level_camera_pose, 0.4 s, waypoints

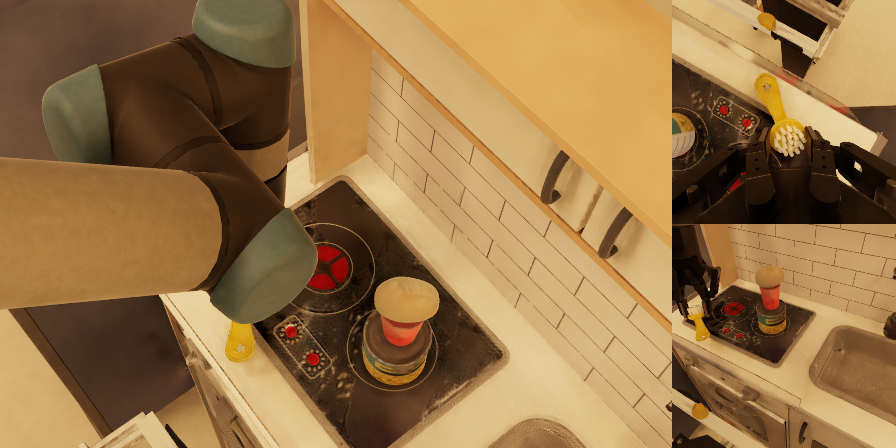R -92 762 390, -9 97 -25, -94 0 35, 37. Camera 814, 0 86 51, 100 0 0
R477691347491597475406500535037

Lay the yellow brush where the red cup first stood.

R479684345491597476406500535000
